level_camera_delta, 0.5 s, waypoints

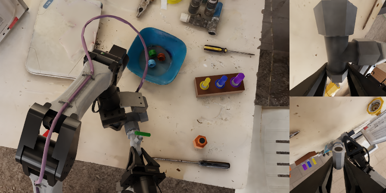R -20 885 65, -20 45 87, -86 -51 7, 22. L -83 936 156, 12 90 -42, 22 -44 -87, 40. Camera 990, 0 97 24, 100 0 0

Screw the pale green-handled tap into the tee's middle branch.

R500499503501498499478 L500498495497501500460
